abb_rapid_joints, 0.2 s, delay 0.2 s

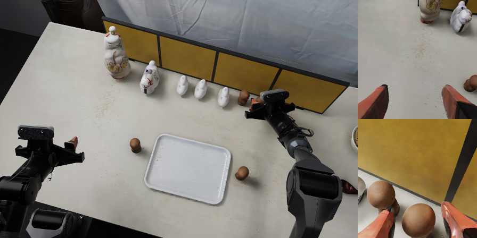R joints 3 130 -77 -57 -25 43, 562 -188 63, 76 39 -52, 45 -89 -1, 54. L joints 7 35 -31 0 44 0, 199 330 228, 74 14 -66, 17 -99 -2, 57. Camera -8 -48 985, 42 11 -90, 26 -97 0
T_ROB_R: MoveAbsJ [3.3,129.9,-76.7,-56.8,-25.3,42.8], vmax, fine, tool0;
T_ROB_R: g_MoveTo 53.8;
T_ROB_L: MoveAbsJ [7.4,35.0,-31.1,-0.5,43.8,0.5], vmax, fine, tool0;
T_ROB_L: g_MoveTo 56.8;

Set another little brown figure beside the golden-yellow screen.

T_ROB_R: MoveAbsJ [-7.6,112.3,-56.6,-76.4,-33.0,47.0], vmax, fine, tool0;
T_ROB_R: g_MoveTo 54.9;
T_ROB_L: g_MoveTo 57.5;
